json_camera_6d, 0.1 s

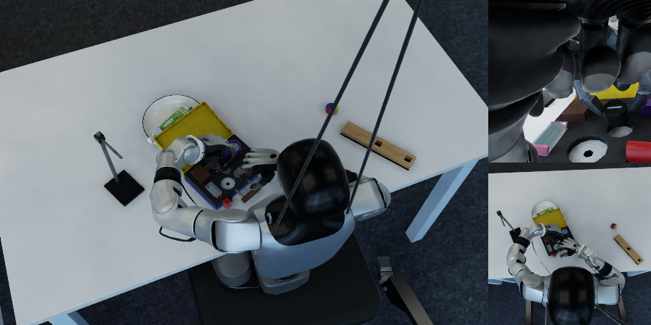R 6 53 1366, -47 83 31, -87 -48 -3, 27, tips -40 74 129, -38 114 129, -32 75 77, -47 78 73, -57 80 60. L -51 8 1444, 35 76 55, 63 -62 46, 22, tips 14 79 130, 11 114 130, 14 82 77, 29 84 75, 42 84 66. Camera 1305, 0 -51 -86
{"right": {"position": [0.006, 0.053, 1.366], "rotation": [-0.127, 0.283, -0.951, -0.875, -0.484, -0.027], "gripper": 0.027, "thumb": [-0.040, 0.074, 0.129], "index": [-0.038, 0.114, 0.129], "middle": [-0.032, 0.075, 0.077], "ring": [-0.047, 0.078, 0.073], "little": [-0.057, 0.080, 0.060]}, "left": {"position": [-0.051, 0.008, 1.444], "rotation": [-0.691, -0.191, 0.697, 0.634, -0.623, 0.458], "gripper": 0.022, "thumb": [0.014, 0.079, 0.130], "index": [0.011, 0.114, 0.130], "middle": [0.014, 0.082, 0.077], "ring": [0.029, 0.084, 0.075], "little": [0.042, 0.084, 0.066]}}

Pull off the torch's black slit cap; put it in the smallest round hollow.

{"right": {"position": [0.006, 0.053, 1.366], "rotation": [-0.125, 0.283, -0.951, -0.875, -0.484, -0.029], "gripper": 0.031, "thumb": [-0.040, 0.075, 0.129], "index": [-0.038, 0.114, 0.129], "middle": [-0.032, 0.075, 0.077], "ring": [-0.047, 0.078, 0.073], "little": [-0.057, 0.080, 0.060]}, "left": {"position": [-0.048, 0.007, 1.443], "rotation": [-0.685, -0.207, 0.699, 0.645, -0.617, 0.450], "gripper": 0.000, "thumb": [0.014, 0.079, 0.130], "index": [0.012, 0.114, 0.129], "middle": [0.014, 0.082, 0.077], "ring": [0.029, 0.084, 0.075], "little": [0.042, 0.084, 0.066]}}
